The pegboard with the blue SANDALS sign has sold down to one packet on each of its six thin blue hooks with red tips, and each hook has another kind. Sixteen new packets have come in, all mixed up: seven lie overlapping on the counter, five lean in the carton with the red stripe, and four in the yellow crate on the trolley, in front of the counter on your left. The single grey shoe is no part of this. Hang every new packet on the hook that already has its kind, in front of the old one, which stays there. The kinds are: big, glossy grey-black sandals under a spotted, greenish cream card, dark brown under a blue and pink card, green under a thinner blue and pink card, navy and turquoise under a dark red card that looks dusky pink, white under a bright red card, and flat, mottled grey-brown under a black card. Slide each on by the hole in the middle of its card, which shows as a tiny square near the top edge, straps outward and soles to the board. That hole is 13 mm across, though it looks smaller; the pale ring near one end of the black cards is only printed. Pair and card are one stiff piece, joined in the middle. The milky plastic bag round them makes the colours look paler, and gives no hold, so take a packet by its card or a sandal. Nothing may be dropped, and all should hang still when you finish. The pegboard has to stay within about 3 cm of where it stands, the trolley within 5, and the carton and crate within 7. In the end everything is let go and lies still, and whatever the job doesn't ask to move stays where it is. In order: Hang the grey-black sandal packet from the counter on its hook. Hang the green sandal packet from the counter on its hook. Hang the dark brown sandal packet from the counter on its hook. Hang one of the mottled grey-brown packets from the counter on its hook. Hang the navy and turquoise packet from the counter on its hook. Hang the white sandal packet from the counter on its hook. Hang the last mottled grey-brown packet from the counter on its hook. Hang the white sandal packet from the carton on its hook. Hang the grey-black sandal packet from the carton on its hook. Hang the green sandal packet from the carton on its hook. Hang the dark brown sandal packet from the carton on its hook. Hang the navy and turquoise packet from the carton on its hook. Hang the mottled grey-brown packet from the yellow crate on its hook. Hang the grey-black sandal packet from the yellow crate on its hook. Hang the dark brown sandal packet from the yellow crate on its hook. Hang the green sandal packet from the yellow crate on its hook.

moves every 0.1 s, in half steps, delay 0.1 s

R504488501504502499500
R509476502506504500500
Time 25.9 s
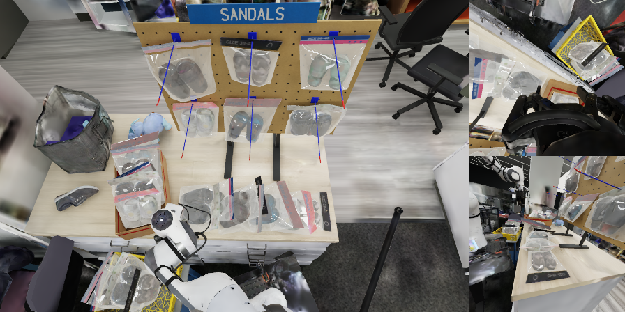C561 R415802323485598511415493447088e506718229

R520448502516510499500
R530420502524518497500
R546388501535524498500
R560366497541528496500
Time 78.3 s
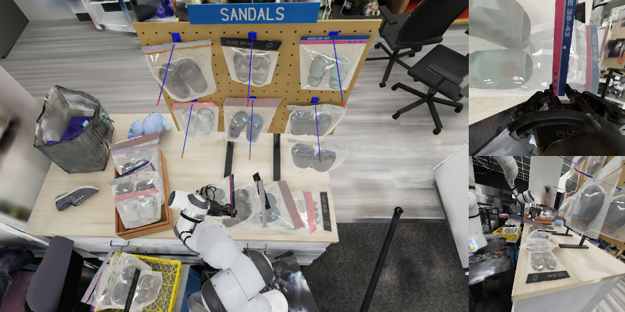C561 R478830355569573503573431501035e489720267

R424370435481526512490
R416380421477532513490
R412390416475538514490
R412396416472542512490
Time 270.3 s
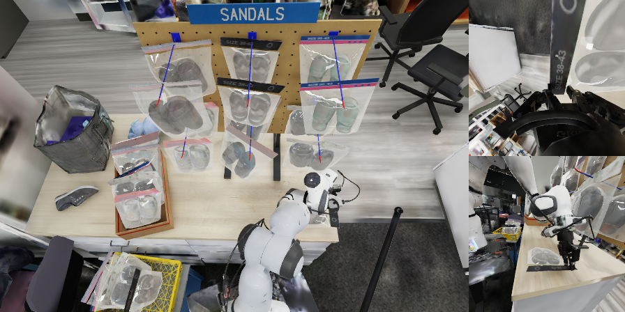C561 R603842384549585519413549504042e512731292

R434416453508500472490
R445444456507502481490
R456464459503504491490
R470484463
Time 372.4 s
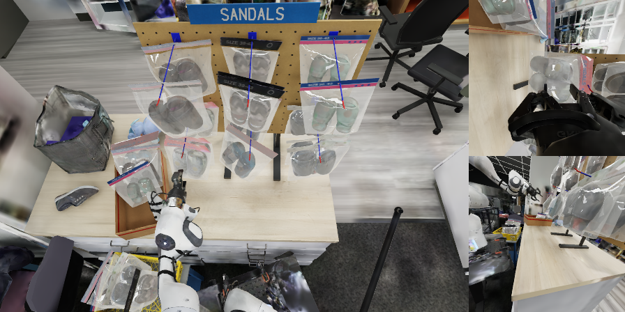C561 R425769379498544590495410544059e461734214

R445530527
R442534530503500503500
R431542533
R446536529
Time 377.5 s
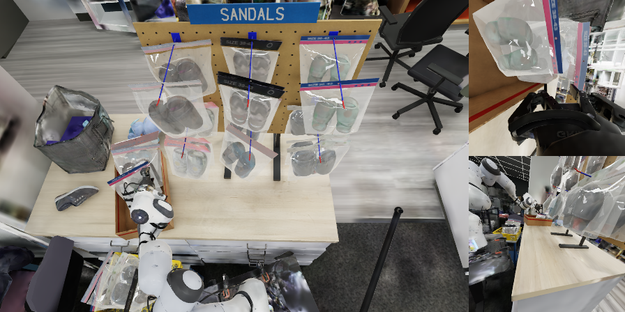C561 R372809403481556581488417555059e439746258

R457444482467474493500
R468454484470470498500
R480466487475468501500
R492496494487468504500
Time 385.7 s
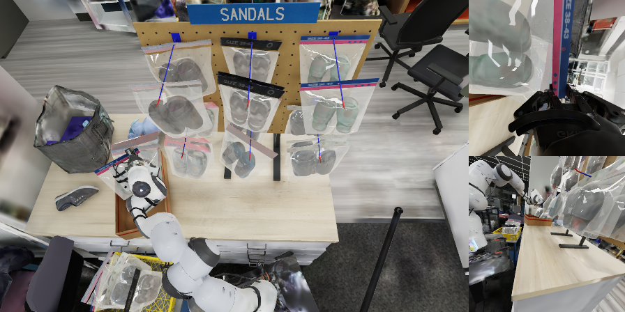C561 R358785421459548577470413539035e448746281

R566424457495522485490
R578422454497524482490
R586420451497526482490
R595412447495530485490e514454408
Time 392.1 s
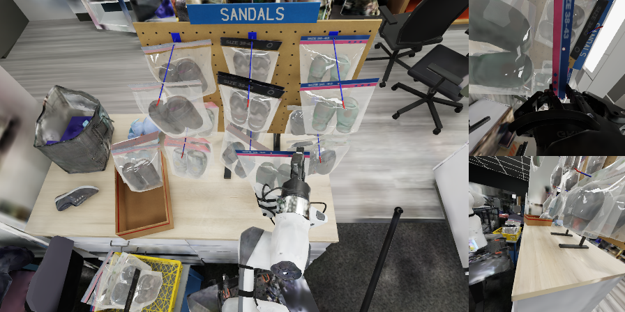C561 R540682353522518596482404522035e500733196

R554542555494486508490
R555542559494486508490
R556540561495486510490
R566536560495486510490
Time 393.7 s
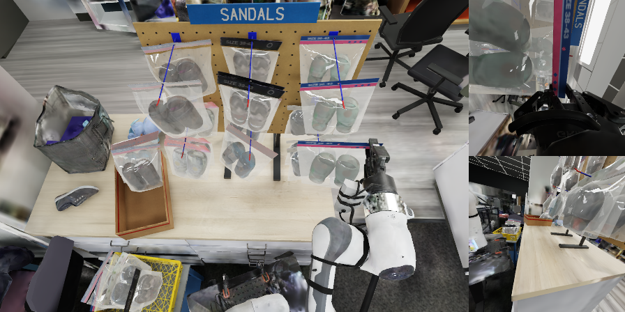C561 R587673354512512599495401512035e527731207

R508526577490490503490
R503520580490490503490
R498512584490488503490
R487512583490490503490
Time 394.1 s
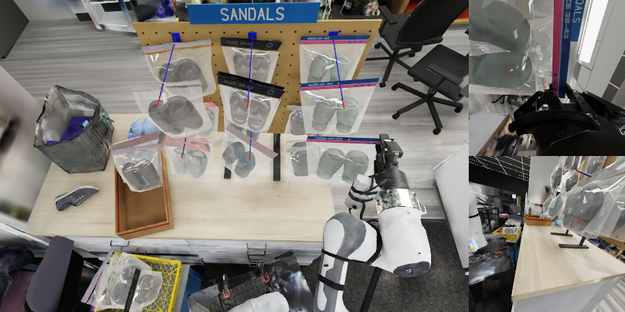C561 R594670356511511599496401511035e530729212

R479516584490490501490
R471526578489490499490
R467536572487490500490
R466542569487490500490
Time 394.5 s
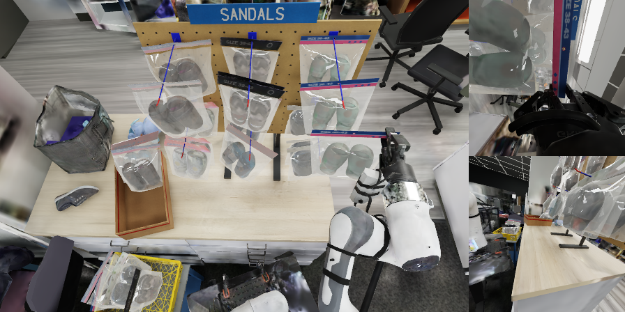C561 R595666358511510599496401511035e532728216

R467544564488490502490
R467546564490490501490
R467546564490490501490
R472542559492494500490
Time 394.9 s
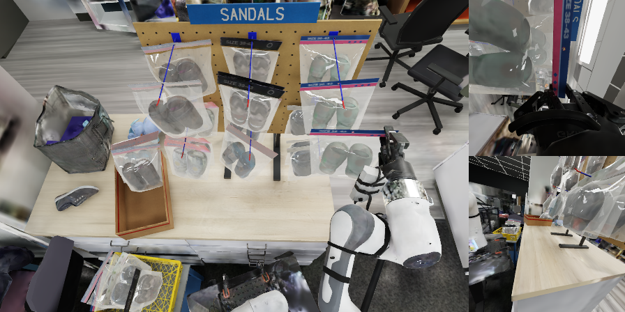C561 R594667360509512599496401513035e531727218

R480530539494496500490
R491516517
R500506500
R503500491
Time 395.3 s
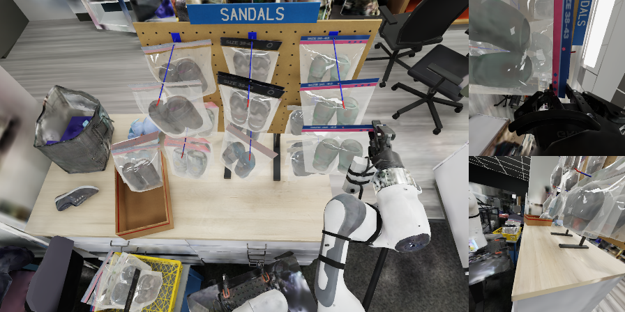C561 R591672368506517598496402517035e531726221

R505498488
R501498489
R498498494
R497500497
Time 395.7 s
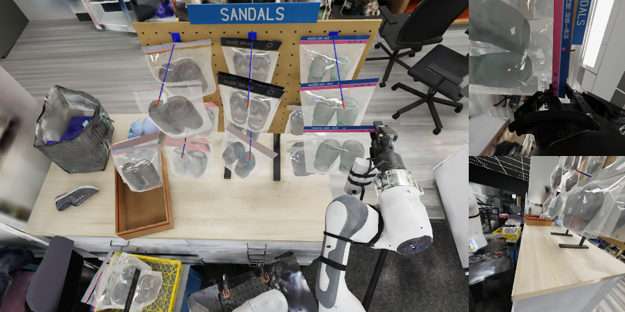C561 R592671366507516599496401516035e532726221

R496502501
R494502502
R494500502
R496498499
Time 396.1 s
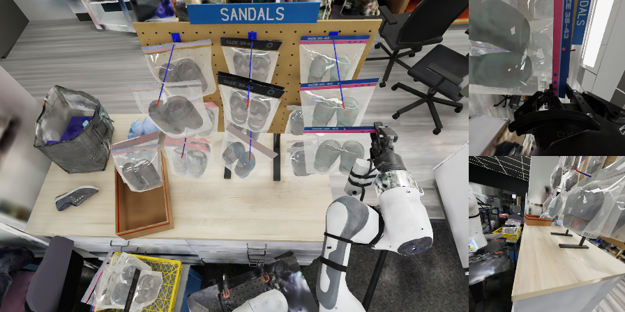C561 R592672366506516599496401516035e532727220

hold
hold
hold
hold
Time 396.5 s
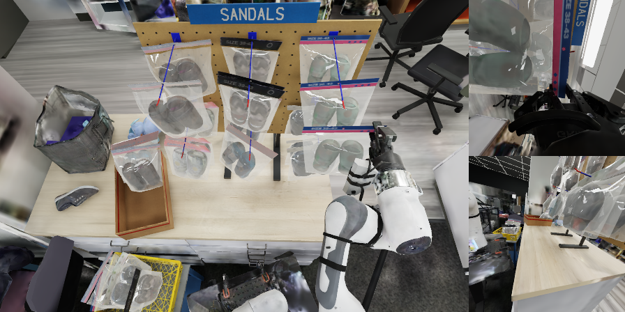C561 R591671366506515599496401516035e532727220

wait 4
R499496504
R500492508
R501478516
R502466527
R503454537
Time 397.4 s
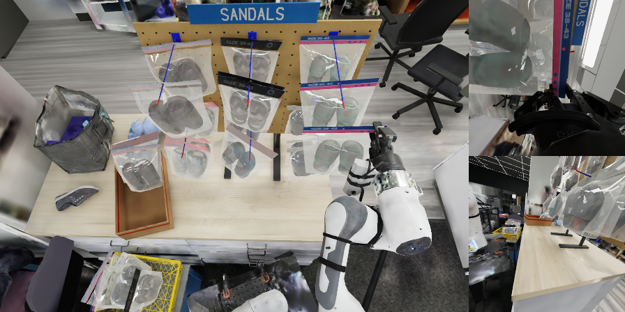C561 R591671366506515599496401516035e532726221

R503448545
R506454548
R506460548
R506468540
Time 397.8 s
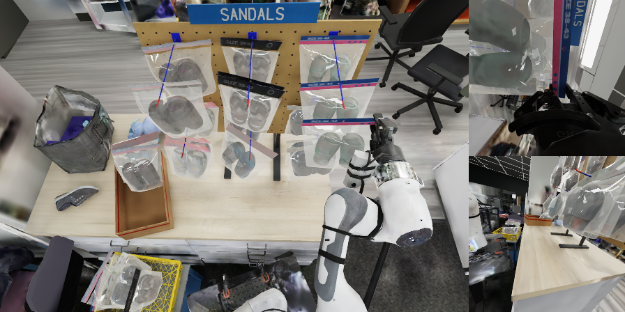C561 R591666370506514599495401515035e532725226

R505476532
R504480522
R504484513
R503486510
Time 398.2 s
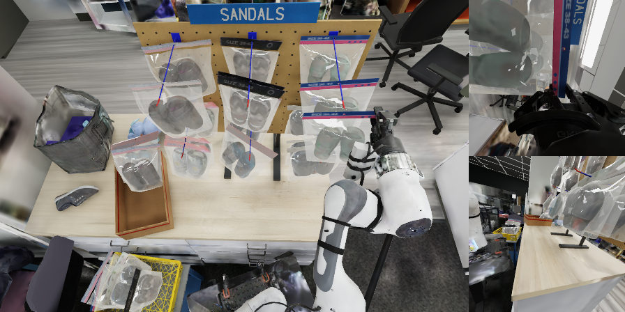C561 R591664374507515599494401515035e531724231

R502488508
R500488508
R500490508
R500490508
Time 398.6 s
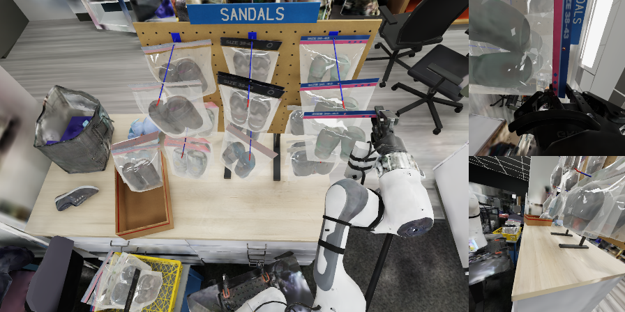C561 R591664374507515599495401515035e531723232

R500492506
R499496504
hold
hold
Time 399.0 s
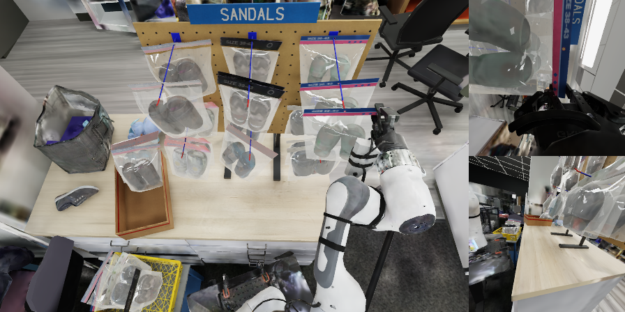C561 R591662375506516599496401516035e531723233

R501502498
R501504498
R501502498
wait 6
R498502501
R499500504
R498500507
R499500511
R500500513
R500498515
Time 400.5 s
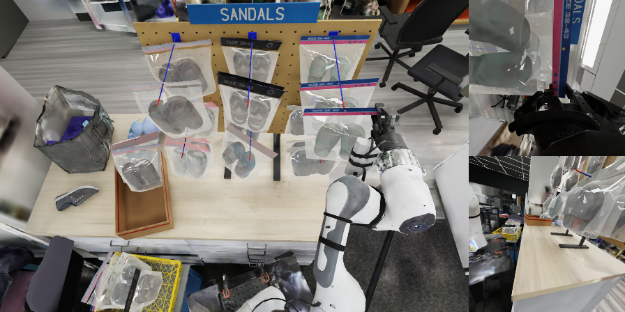C561 R591662375506516599497401516035e531723234

R501496516
R501494516
R503492516
R503492516
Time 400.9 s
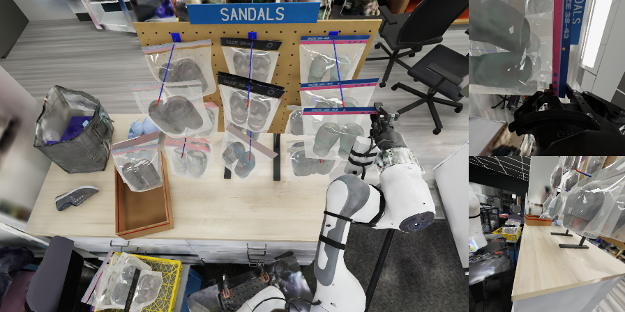C561 R591663377506516599497401516035e532723235

R503494518
R503494518
R503494518
R505494515
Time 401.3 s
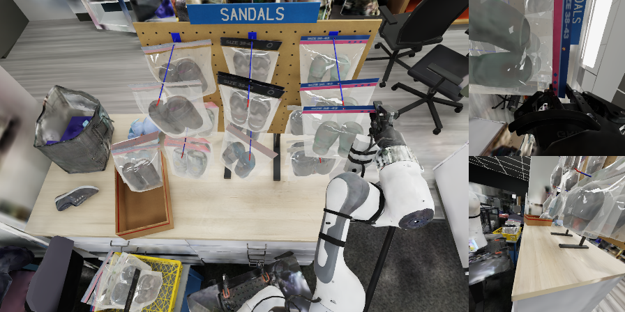C561 R591663378505516599498401516035e532723236

R504494513
R503492511
R503492510
R504490507
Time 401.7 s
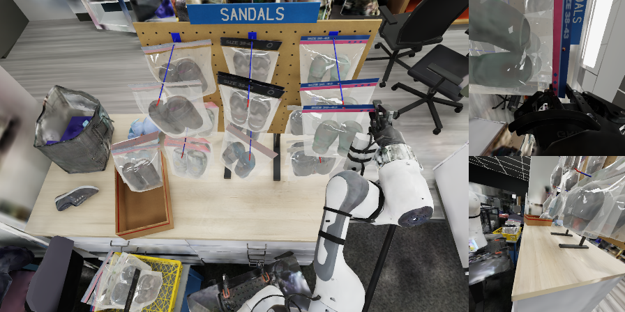C561 R591664379505516599498401516035e532723237

R504490507
R504490505
R502492506
R502494506
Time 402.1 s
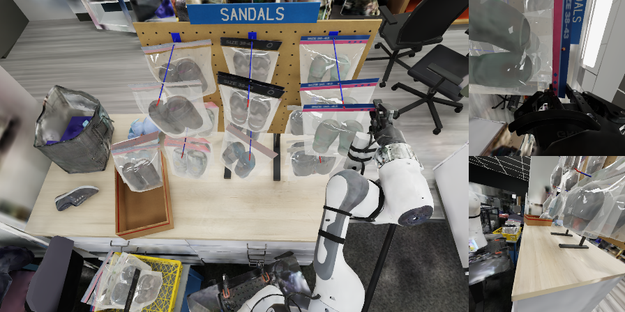C561 R591663380506516599497401516035e532723237

R501496504
hold
hold
hold
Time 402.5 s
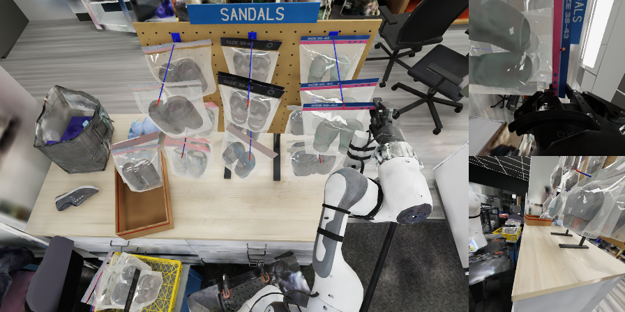C561 R591662380506516599496401516035e531722238

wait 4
R501504502
R499504504
R500508513
R500510521
R502510533
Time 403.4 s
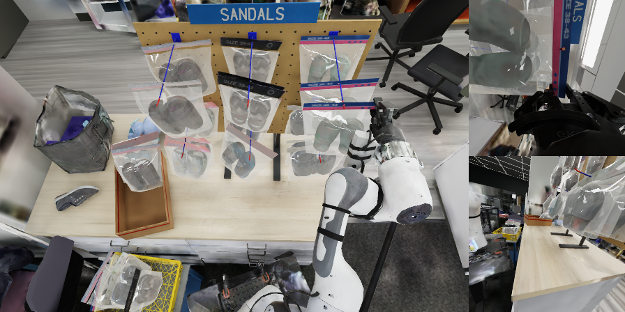C561 R592663381506515599496401516035e531722239

R502510543
R503504551
R502498556
R503494558
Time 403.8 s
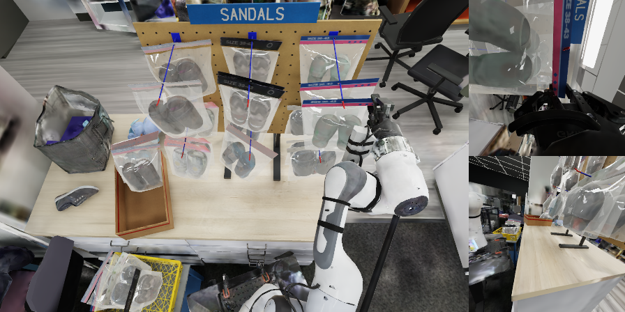C561 R592665387505515599497401515035e532722243

R505492557
R504492541
R504492534
R505494530
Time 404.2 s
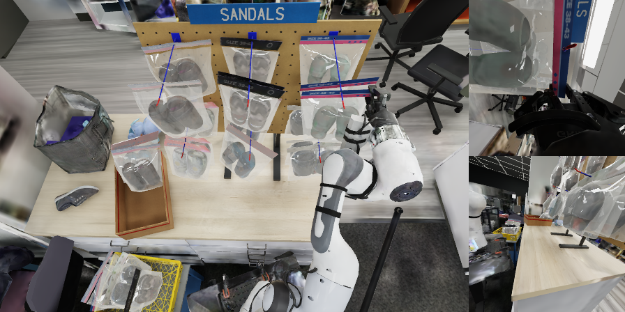C561 R592665395506515599496401515035e532723252

R506494527
R504496520
R503496516
R504496513
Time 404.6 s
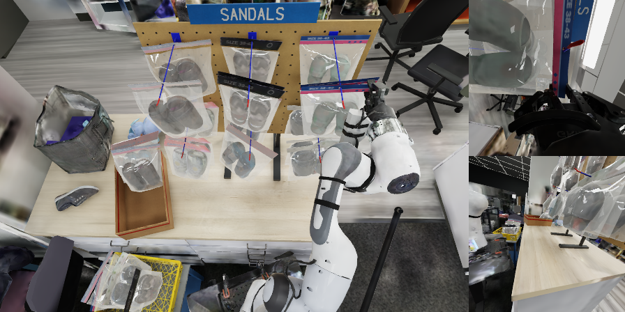C561 R592665400506515599496401515035e533723256

R506498513
R507500515
R507502515
R507504515
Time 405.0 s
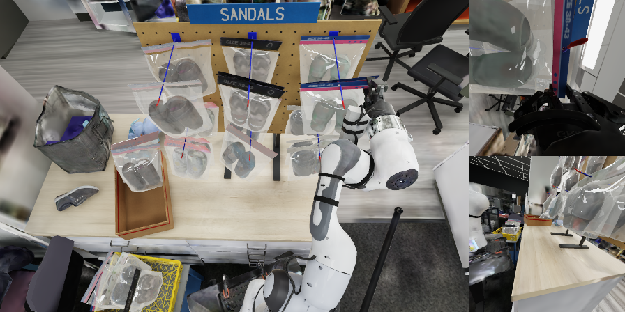C561 R592664402506514599495401514035e533724259

R507504508497500505524
R506504505497500505524
R506504500497500505524
R506506500497502503517
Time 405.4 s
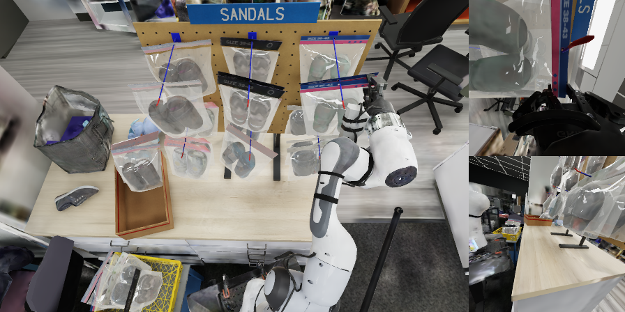C561 R592664404506514599494401514050e534725261

R508508500497502503509
R508508500
R506508500
R504506499
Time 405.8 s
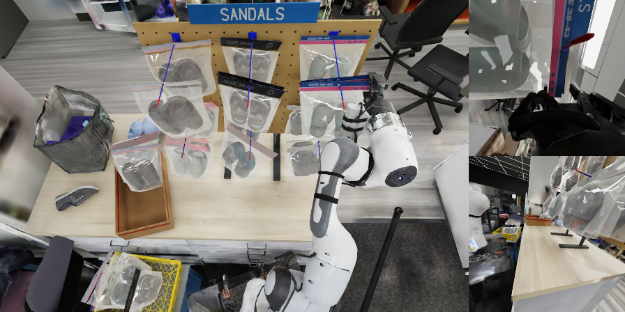C561 R593664404507514599495401515059e534725261

hold
hold
R496500499
R496498499
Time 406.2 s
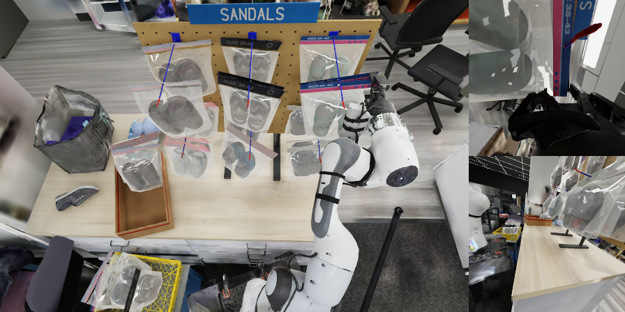C561 R594665404507515599496401515059e535725261

R496498499
hold
hold
hold
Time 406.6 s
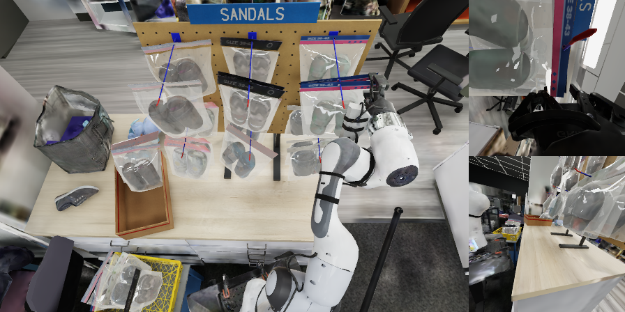C561 R593664404506515599496401515059e535725261

hold
hold
hold
hold
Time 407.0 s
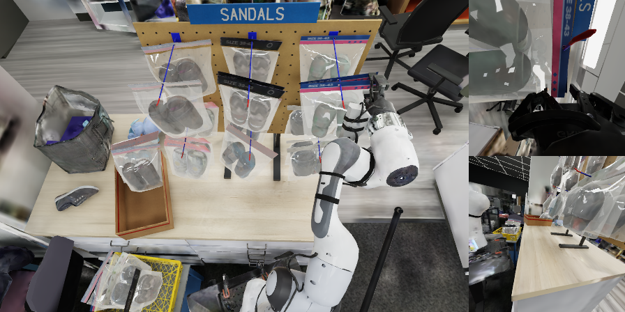C561 R593664404506515599496401515059e535725261

hold
hold
hold
hold
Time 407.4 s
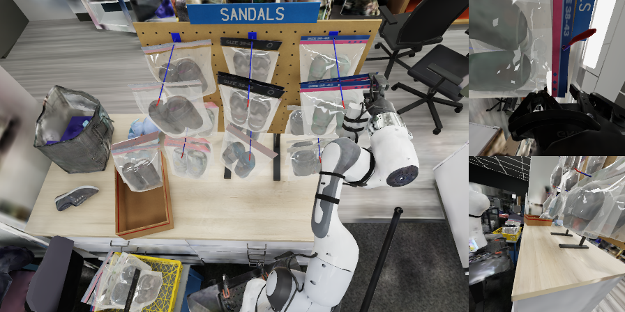C561 R593664404506515599496401515059e535725261

hold
hold
hold
hold
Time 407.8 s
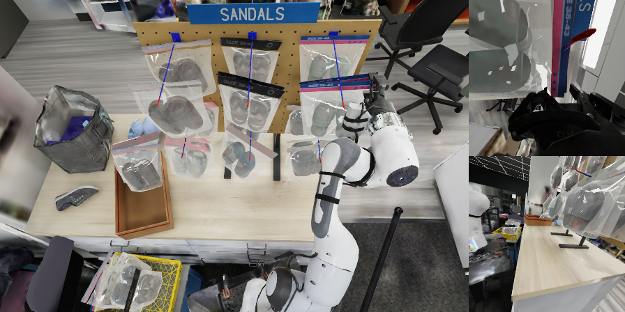C561 R593664404506515599496401515059e535725261

hold
hold
hold
hold
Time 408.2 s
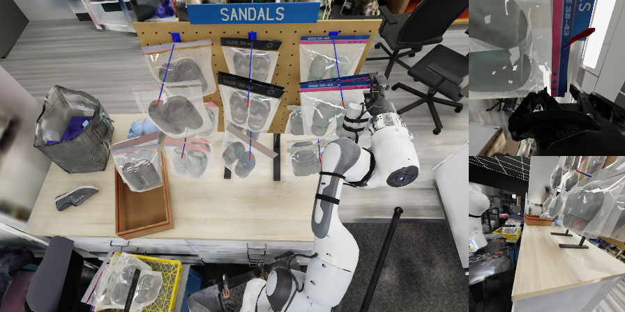C561 R593664404506515599496401515059e535725261

R498502494
R498502486
R497502463
R496506445
R494508425
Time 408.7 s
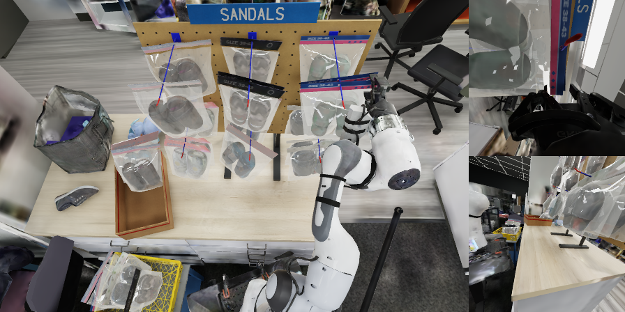C561 R593663400506514599496401515059e534724257

R494514416
R494520425
R483522428
R471522425
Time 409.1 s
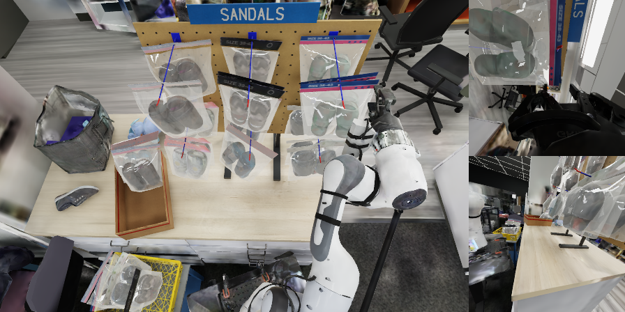C561 R592662386508515599496401516059e530722244

R469520432501494502500
R452516439501492502500
R436516448501492504500
R434518461500492506500
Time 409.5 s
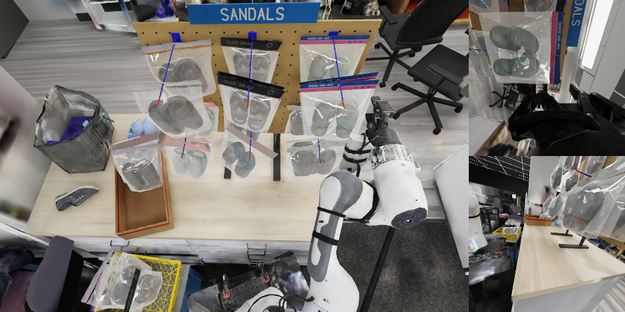C561 R587661377506515599494401516059e528722235

R423520473498492507500
R417524481498492507500
R411526487497494505500
R435526492497496505500
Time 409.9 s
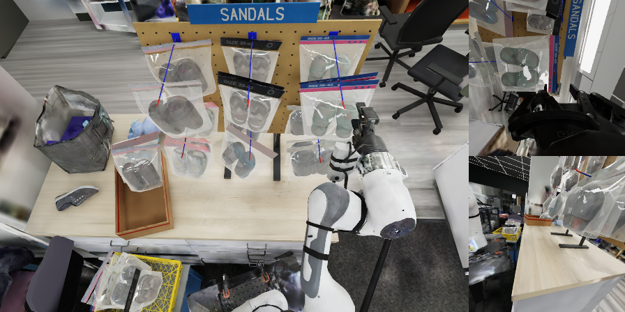C561 R575660372502516599494401516059e527723227

R436528494497496505500
R434532495498498507500
R423534494498498507500
R443530496
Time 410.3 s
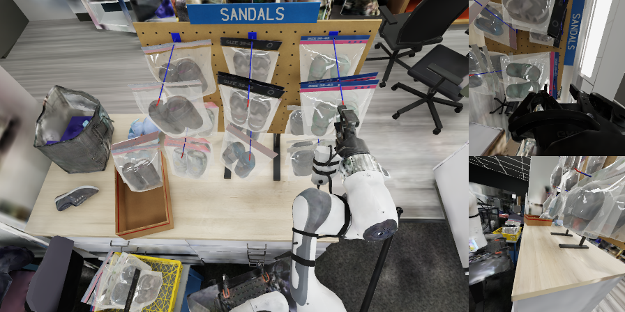C561 R562661371499518598493402517059e524723222

R441534497499500504500
R439540499
R427544499497500505500
R446540500
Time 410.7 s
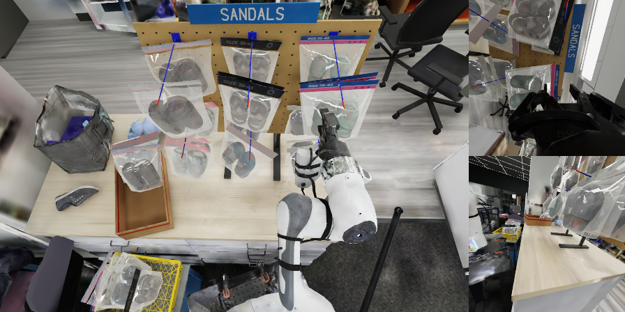C561 R551663371497519598492402518059e521724218

R444542500497500505500
R444546502498502507500
R432552504498502507500
R449544503500504506500
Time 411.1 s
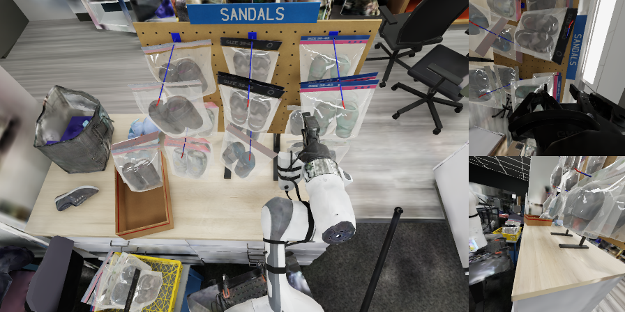C561 R539667371495521598492402520059e518724215

R447548505499504504500
R447552505497504505500
R437556506497504505500
R456548505498504507500
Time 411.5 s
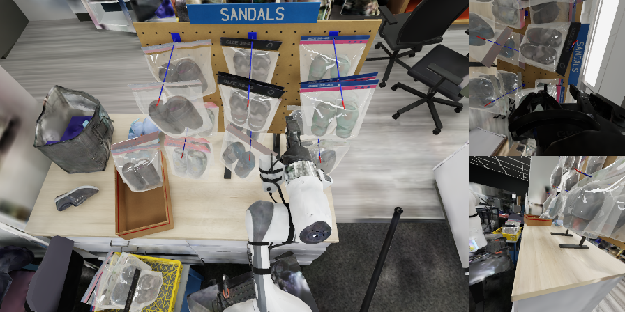C561 R528672371495522597491403522059e515724213

R454550506500506506500
R452552506500506506500
R442556507497506505500
R456548505497506505500e464504486
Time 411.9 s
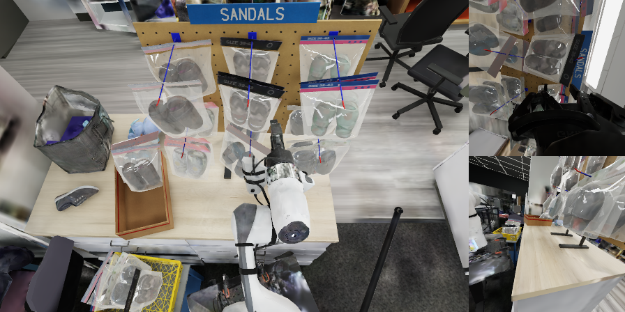C561 R517677372495524597491403524059e511725211

R456548507500506506500e462504486
R454550507500506506500
R444556508500506508500
R458546506500506508500
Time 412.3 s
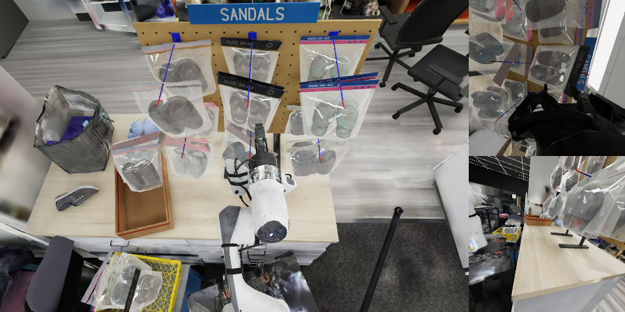C561 R507682373496526597491404525059e506725210

R456546507500506508500
R456546507500508508500
R446550508500508508500
R462542507500508506500
